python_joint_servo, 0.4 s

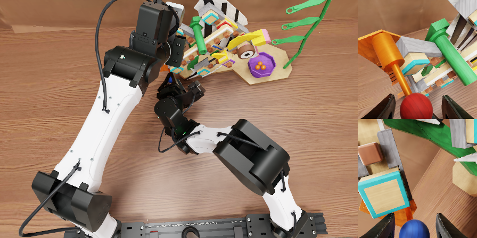R joints 47 127 66 42 47 74, 464 41 120, 98 -4 -18, -17 -50 -85, 38. L joints -25 102 106 -45 -3 -3, 462 43 320, 69 -28 -67, -37 -93 0, 44. Camera 44 46 888, 34 -2 -94, -6 -100 0
right.servo_j([0.818, 2.215, 1.144, 0.736, 0.823, 1.285])
right.gripper.move(0.038)
left.servo_j([-0.440, 1.784, 1.854, -0.782, -0.055, -0.052])
left.gripper.move(0.044)

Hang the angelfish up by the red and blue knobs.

right.servo_j([0.826, 2.220, 1.146, 0.742, 0.815, 1.285])
right.gripper.move(0.039)
left.servo_j([-0.435, 1.789, 1.864, -0.792, -0.055, -0.052])
